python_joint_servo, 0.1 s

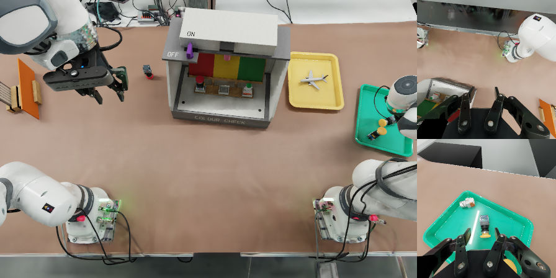R joints -32 3 -3 -151 -87 159 124, 372 -807 94, 11 -51 -85, -97 -24 2, 61. L joints -30 -33 -8 -118 -10 79 133, 236 289 492, -18 -2 -98, -15 99 0, 52. Camera -88 16 1042, 35 1 -94, 0 -100 -1
right.servo_j([-0.551, 0.053, -0.056, -2.631, -1.526, 2.768, 2.168])
right.gripper.move(0.061)
left.servo_j([-0.529, -0.575, -0.140, -2.063, -0.174, 1.377, 2.328])
left.gripper.move(0.052)

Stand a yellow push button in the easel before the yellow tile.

right.servo_j([-0.565, 0.092, -0.068, -2.612, -1.564, 2.804, 2.216])
